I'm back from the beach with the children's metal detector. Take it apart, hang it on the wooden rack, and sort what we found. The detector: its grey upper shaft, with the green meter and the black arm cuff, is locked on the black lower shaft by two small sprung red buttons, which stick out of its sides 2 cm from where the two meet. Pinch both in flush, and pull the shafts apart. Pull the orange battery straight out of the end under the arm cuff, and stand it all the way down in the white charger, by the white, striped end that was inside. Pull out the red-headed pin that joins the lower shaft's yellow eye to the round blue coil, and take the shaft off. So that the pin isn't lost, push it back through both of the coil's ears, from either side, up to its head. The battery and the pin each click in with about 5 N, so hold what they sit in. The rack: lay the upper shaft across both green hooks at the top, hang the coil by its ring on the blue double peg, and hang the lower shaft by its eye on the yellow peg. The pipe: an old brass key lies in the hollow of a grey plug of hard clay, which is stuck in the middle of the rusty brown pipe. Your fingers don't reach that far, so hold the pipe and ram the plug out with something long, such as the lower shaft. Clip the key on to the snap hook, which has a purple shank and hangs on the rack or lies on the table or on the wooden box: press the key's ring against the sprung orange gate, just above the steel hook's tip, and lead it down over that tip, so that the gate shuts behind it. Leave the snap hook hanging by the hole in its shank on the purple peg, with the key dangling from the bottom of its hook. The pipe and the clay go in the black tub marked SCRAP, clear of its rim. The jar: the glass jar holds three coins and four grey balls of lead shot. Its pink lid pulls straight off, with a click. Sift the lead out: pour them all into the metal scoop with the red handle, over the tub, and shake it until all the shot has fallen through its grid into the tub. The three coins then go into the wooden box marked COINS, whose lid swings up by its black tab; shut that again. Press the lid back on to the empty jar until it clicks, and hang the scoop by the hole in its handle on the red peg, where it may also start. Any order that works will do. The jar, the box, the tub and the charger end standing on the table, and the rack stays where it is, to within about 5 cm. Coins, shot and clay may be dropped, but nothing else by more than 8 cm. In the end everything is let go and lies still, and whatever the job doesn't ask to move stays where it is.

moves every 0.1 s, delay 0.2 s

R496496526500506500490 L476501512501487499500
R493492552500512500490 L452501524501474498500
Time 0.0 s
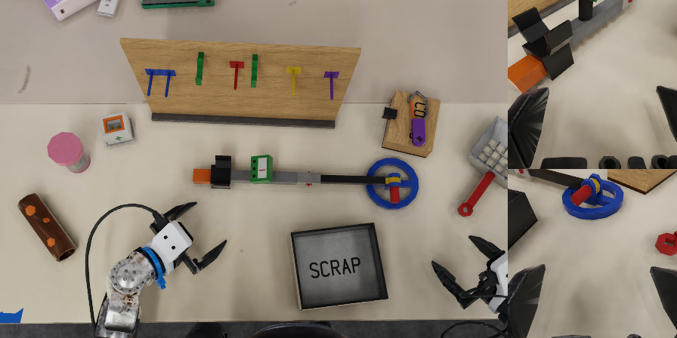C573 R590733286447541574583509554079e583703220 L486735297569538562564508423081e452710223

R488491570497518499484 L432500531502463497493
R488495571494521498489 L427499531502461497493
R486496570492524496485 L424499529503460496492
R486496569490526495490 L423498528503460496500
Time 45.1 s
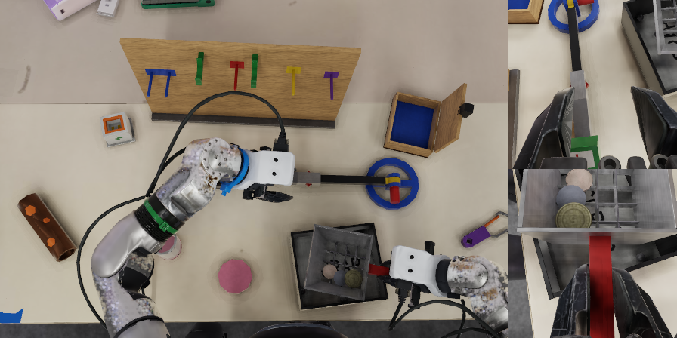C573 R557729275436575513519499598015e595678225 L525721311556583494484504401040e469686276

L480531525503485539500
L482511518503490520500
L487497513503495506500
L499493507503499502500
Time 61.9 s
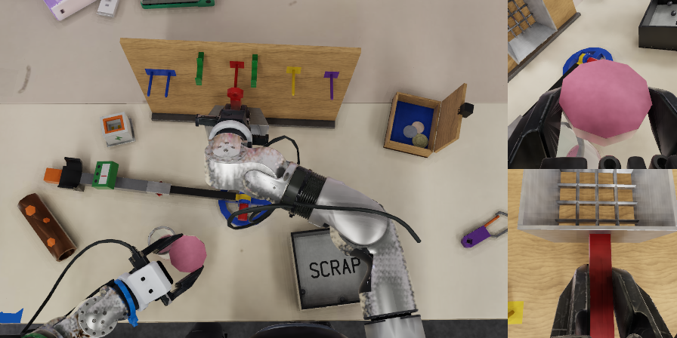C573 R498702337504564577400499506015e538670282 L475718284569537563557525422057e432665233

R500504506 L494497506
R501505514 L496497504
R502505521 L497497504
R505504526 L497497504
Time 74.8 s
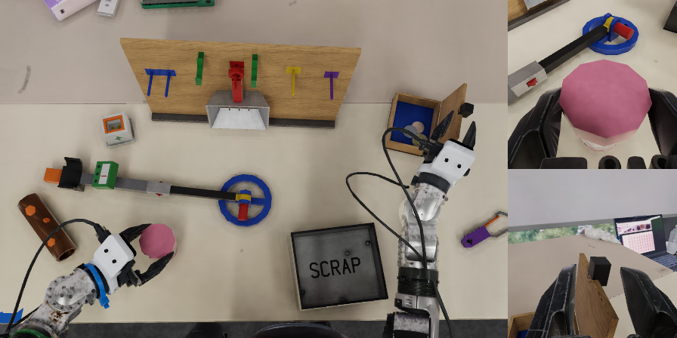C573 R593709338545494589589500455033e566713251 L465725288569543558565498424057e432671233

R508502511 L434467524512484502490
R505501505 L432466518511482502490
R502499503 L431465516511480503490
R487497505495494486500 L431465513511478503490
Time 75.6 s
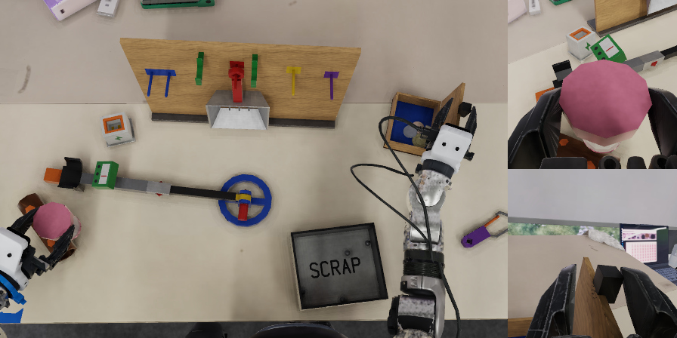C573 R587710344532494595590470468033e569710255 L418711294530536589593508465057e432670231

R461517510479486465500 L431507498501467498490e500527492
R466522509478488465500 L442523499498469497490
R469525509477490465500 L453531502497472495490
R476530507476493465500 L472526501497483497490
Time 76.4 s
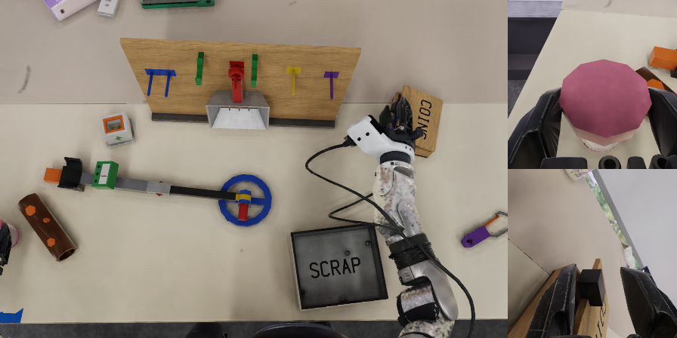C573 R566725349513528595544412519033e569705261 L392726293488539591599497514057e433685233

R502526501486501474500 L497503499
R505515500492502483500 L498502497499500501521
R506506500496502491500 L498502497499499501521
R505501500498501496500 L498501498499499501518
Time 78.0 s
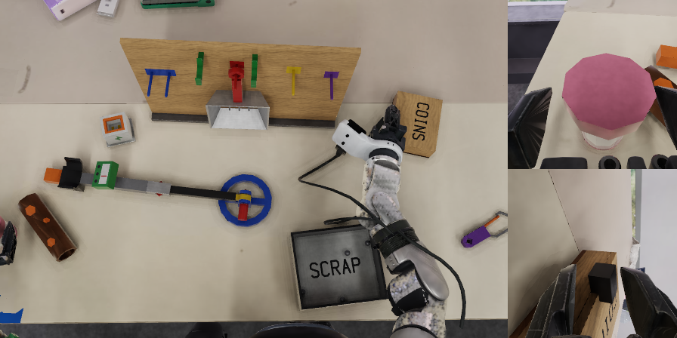C573 R567733349522540589524409535034e566703266 L392727293488538592599500513077e434687234

R498496502
R499497501
R499498501
hold
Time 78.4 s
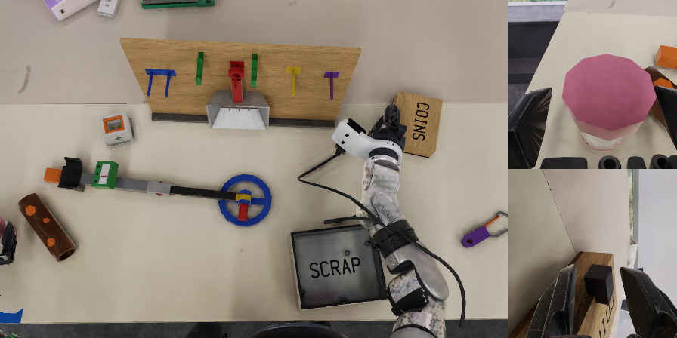C573 R566732349521538590524409533034e566703266 L392727293488538592599500513077e434687234

hold
hold
R495497491499500500500 L501481490
R489493481499500499500 L502462481
R471491473495489497500 L524457493503510500496
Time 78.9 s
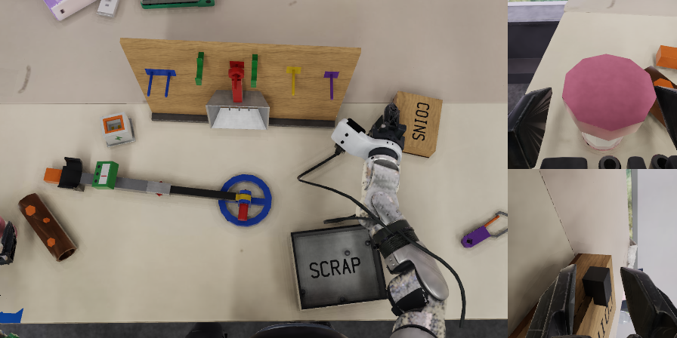C573 R566732348521539590525409534034e568703264 L391724289487542590599503513077e433681232

R456489472492479495500 L546464513508521497500
R441492472486465491500 L562479524508532498490e500495496
R430498471481456488500 L568490527506538500492e500510502
R427502466479451484500 L575498527504542503488
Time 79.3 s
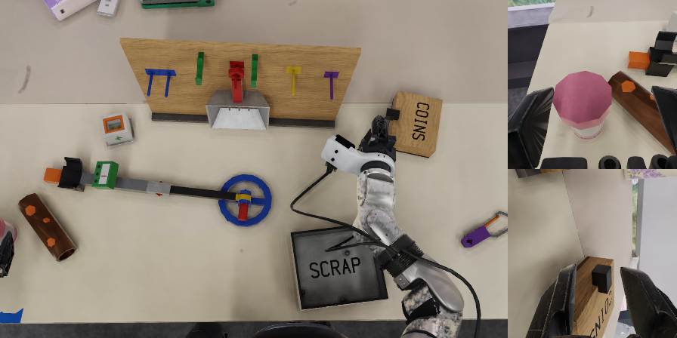C573 R555729340505546588513412545034e573702262 L402714291505538592600501494071e432673228

R425502460479450482500 L575502523502542505491
R431504452481451479500 L575507517500541507487
R435503447484451477500 L576508516500541507491
R441504444488452476500 L576511514499540508488
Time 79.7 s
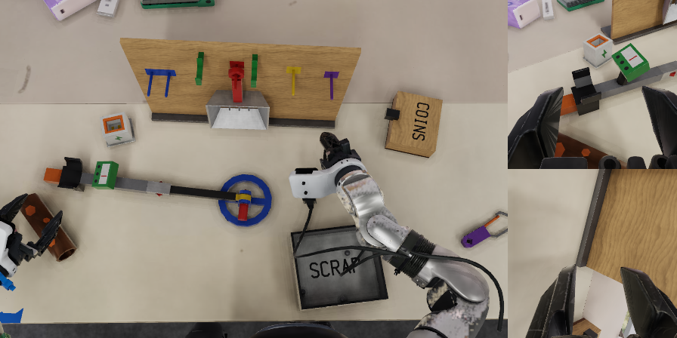C573 R530728328470568567464427558034e576693266 L428712302548534581584508447055e432677233

R444504442490452475500 L575514513498539508492
R447512442491454474500 L574521512496536510488
R449519444492455473500 L572526513494534512491
R472518466495473482500 L569531512490531515488
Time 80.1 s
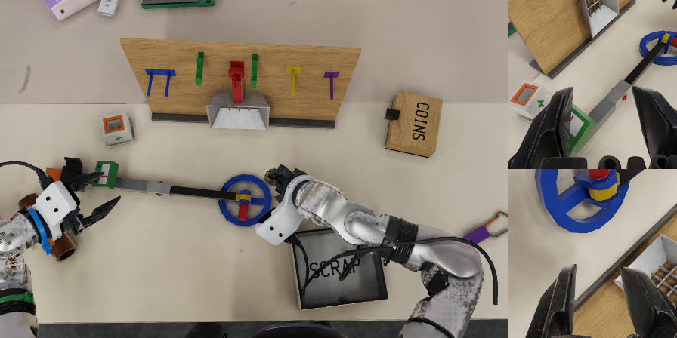C573 R505728306462586533415453524034e569687274 L457715309578541547545516412039e436682246

R494512487497489490500e486503504 L568533513488529517492
R505506499498500497500 L565534512488525521494
R501501502 L564533511488523523500
R500498504 L562531509490521526500
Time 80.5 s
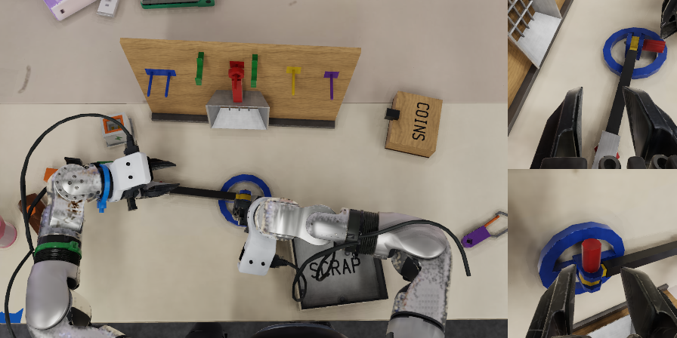C573 R501732299468592523407465509034e562686278 L478723315580558518514512402029e444686261

R500499503 L562528507491519528500
R500499502 L537519504495511520500
L515509501498505511500
L501501501500501503500
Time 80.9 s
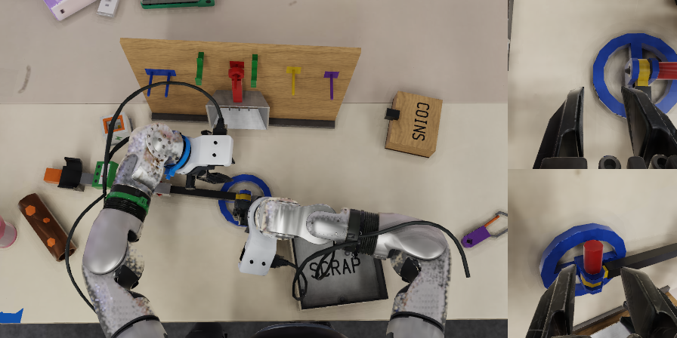C573 R501732299467591524407464510034e562687278 L498732318561579494490501401028e458686275

L507497500
L508496500501503499500
L509495500501503499500
L507495501501503499500
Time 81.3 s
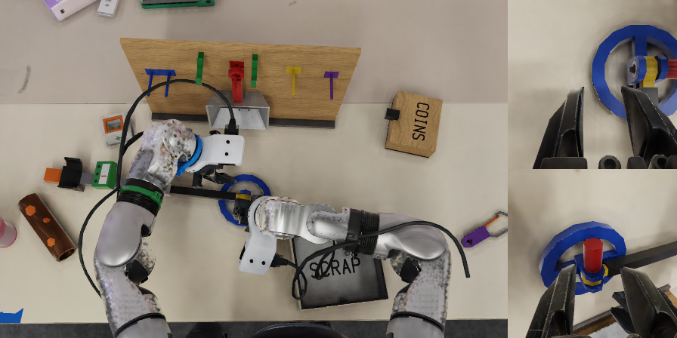C573 R501732299467591524407464510034e562687278 L497733318559580494491499400028e461685276

L505497500
L503499500
hold
hold
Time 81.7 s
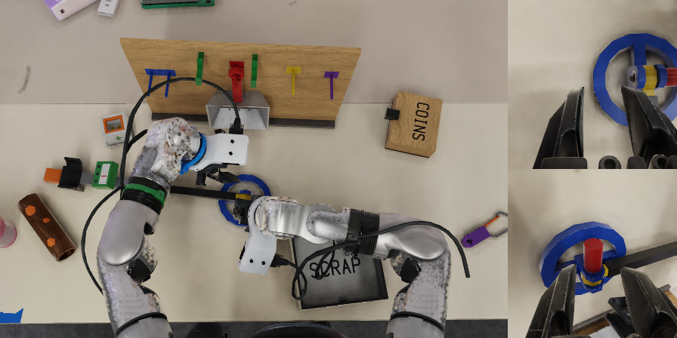C573 R501732299467591524407464510034e562687278 L499732318559580493489500401028e462685277

L504508500
L507516500
L508523500500499500500
L506526500
L503521500
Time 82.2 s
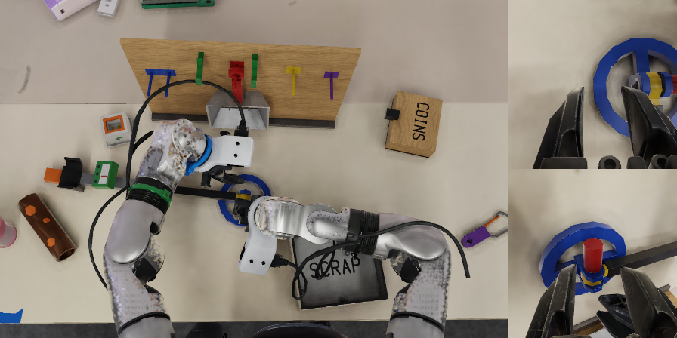C573 R501732299467591524407464510034e562687278 L502736318560580493488500401028e466687277

L501515501
L497508501
L498504500e500501499
L497501500500499501472
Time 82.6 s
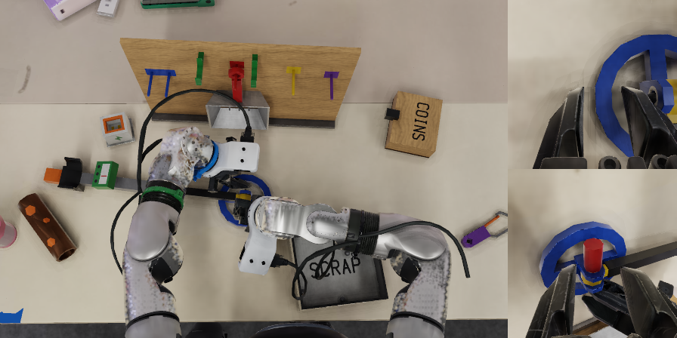C573 R501732299467591524407464510034e562687278 L503742318560580493489500401028e470689278

L498501500500499501472
L498501500500499501485
L499502499500500501488
L499502499500500500488
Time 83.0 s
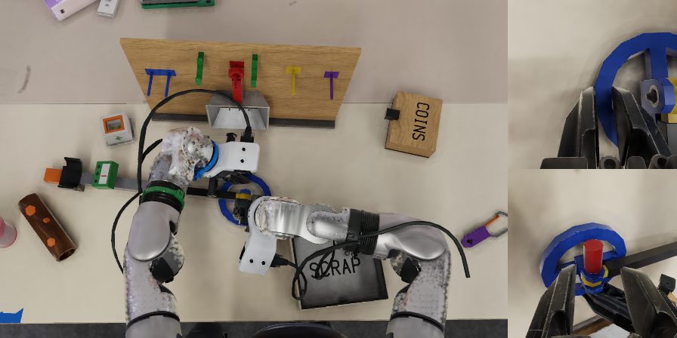C573 R501732299467591524407464510034e562687278 L503742318560580494489501401012e470689278

L499502499500500500488
L499502499
hold
hold
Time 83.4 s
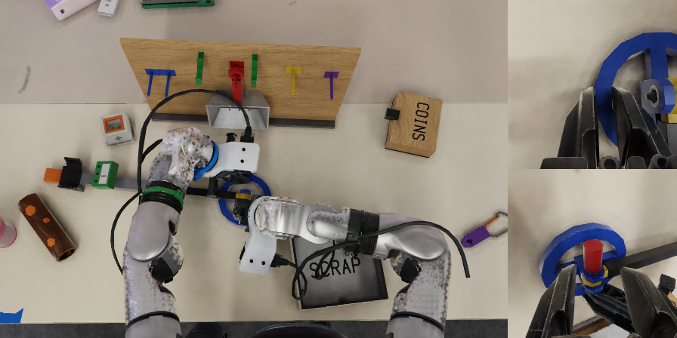C573 R501732299467591524407464510034e562687278 L503742318560580494489501401012e470689278

hold
R500506501500499499500
R500511502500498499500
R498516504
R497518504
R497516504
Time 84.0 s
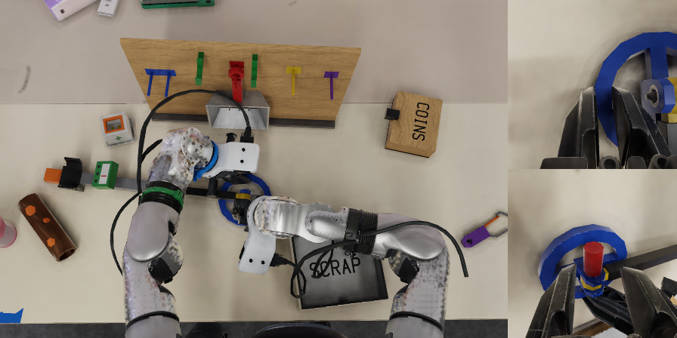C573 R501734300467592523407464509034e561688278 L503742318560580494489501401012e470689277

R498513504
R500508502
R500504501
R501502500500500499466
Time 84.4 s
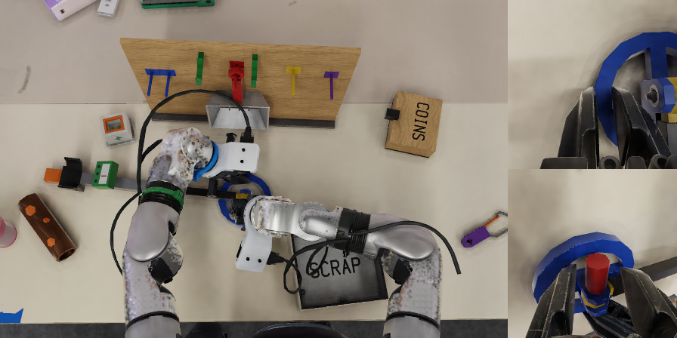C573 R499738301467591523407464509034e559689278 L503742318560580494489501401012e470689277

R502502499500500499466
R501502499500499499480
R501501499500499500484
R501501499500499500484
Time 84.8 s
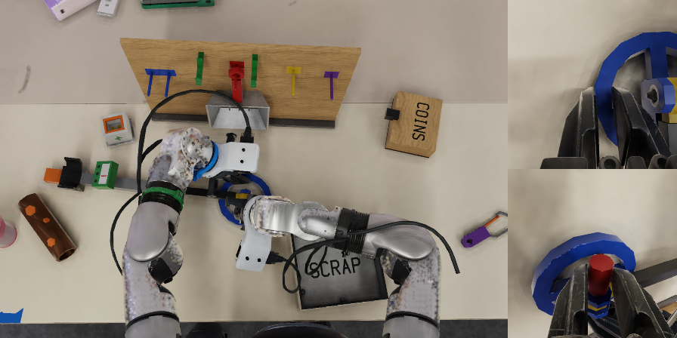C573 R499739301468592524407465509017e559689278 L503742318560580494489501401012e470689277

R501501499500500500484
hold
hold
hold
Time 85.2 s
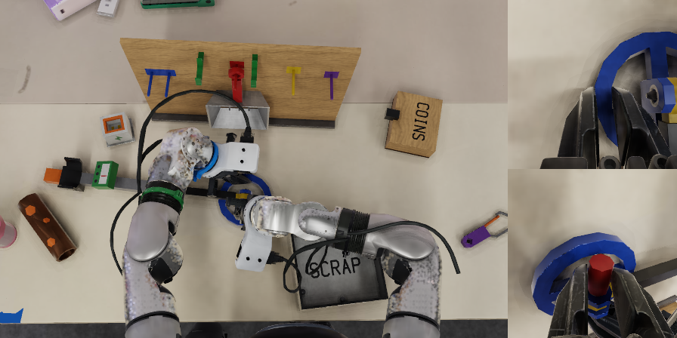C573 R499739301467591524407464508017e559689278 L503742318560580494489501401012e470689277

hold
R498502495498499500490 L499499502500499501490
R495503490496499500490 L499497505501498500490
R494504489496498501490 L500497505
R495504488496498501490 L500495507502498500490
R494504486495497501490 L500495507502498500490
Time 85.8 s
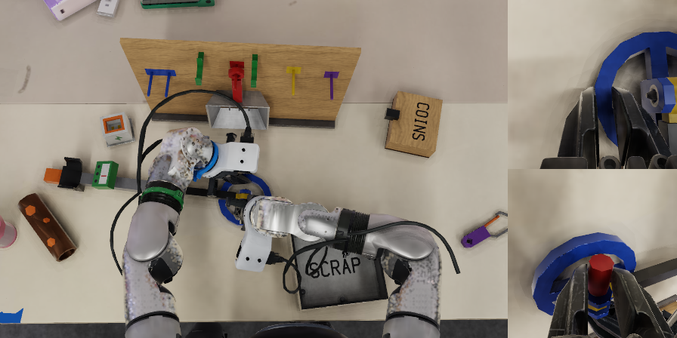C573 R499739301468592524407465509017e559690278 L503742318560580494488501401012e470689277

R494504485495497501490 L500494508503498500490
R494504483495497501490 L500495507502498500490
R494504481496497501490 L500495507502498500490
R495503479497497501490 L500496505
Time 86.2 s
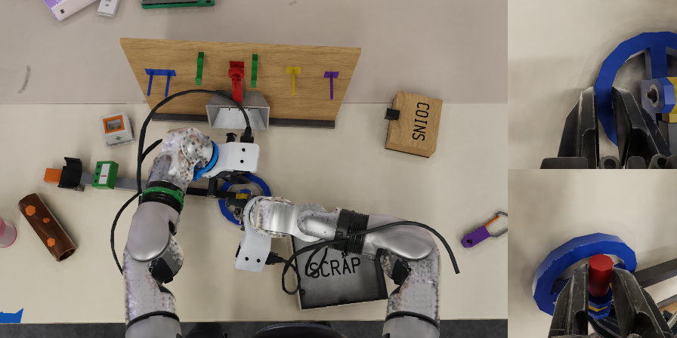C573 R499739301468592524407465511017e559690277 L503742318560580494488501401012e470689277

R496502478498497500490 L501497504501499500490
R497501479499498500490 L500499502
R497501479499498499490 L499500503501499500490
R496500481499497499490 L498500504
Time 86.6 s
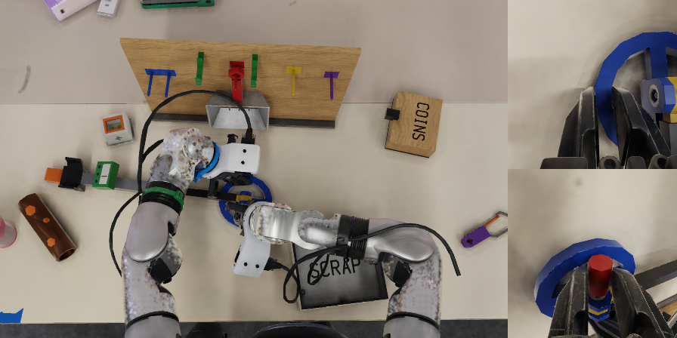C573 R499739299468591526408464513017e559691277 L504742317560580492487500401012e470689277

R496500483498496500490 L496500506501497501490
R495501484498495500490 L496500506501496501490
R495501485497495500490 L495500507502496501490
R494502485497495500490 L495500508502496501490
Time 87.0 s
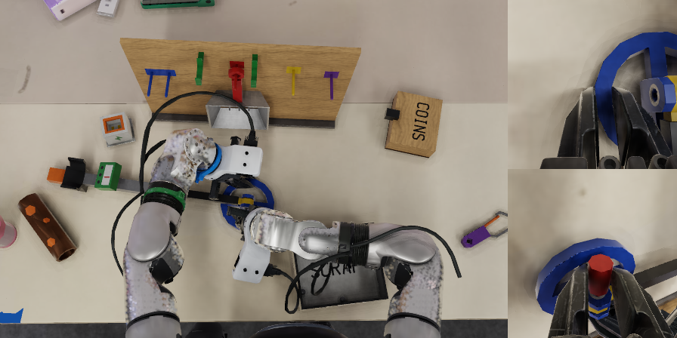C573 R500738298469591528408464514017e560692276 L505742316560579489484499401012e470689277

R494502486497495500490 L495500508503496501490
R494502486497495500490 L495500508502496501490
R494502486497494500490 L495500508502495501490
R494501486497494501490 L494500508502495501490
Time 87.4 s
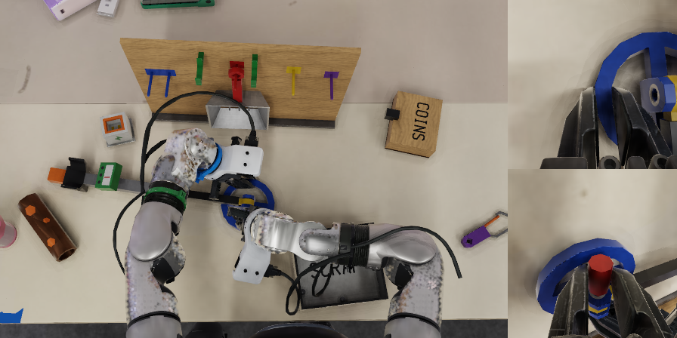C573 R500738297470591529408465514017e560692276 L505742316560579489484499401012e471689278

R494502486497494501490 L495500508503495501490
R494501486497495501490 L495500508503496501490
R494501486497495500490 L495500508502496501490
R493501486497495500490 L495500508502496501490
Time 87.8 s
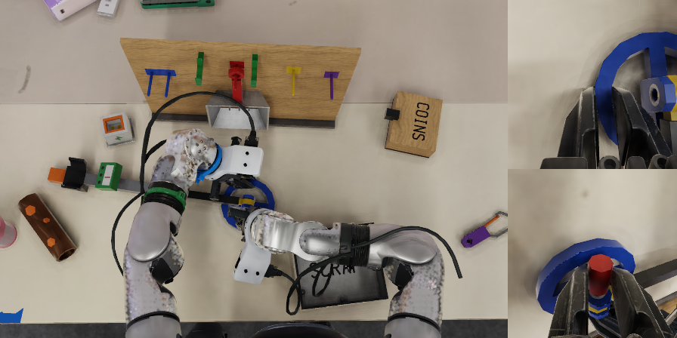C573 R500738297470591528408465514017e560692276 L505742316560579489484499401012e470690277

R493502486497495500490 L494500508502496501490
R494502486497494500490 L494500508502495501490
R494502486497494500490 L495500508502495501490
R494502486497494501490 L495500508503495501490
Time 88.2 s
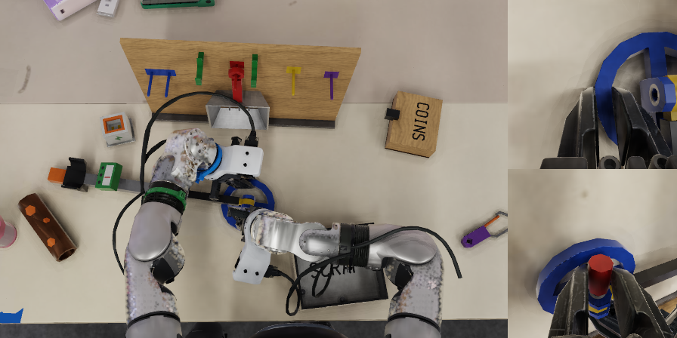C573 R500738297470591529408465515017e560692276 L505742316560579489484498401012e471690277

R494502486497494501490 L495500508503496501490
R493501487497495501490 L495500508502496501490
R493501487497495500490 L495500508502496501490
R494502487497495500490 L494500508502496501490
